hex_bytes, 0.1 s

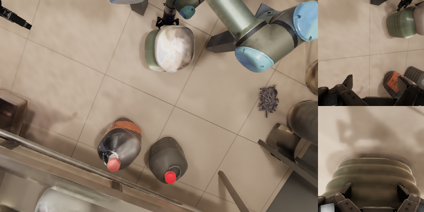R 111 1418 200, -9 81 -57, 100 7 -6, 87. L -523 894 150, 29 89 -34, 83 -42 -38, 87. Camera 1531, 4 97 -22, 100 -5 0

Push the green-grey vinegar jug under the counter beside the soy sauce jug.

81580E7FC7FD7FD7F9000800800800800800800019
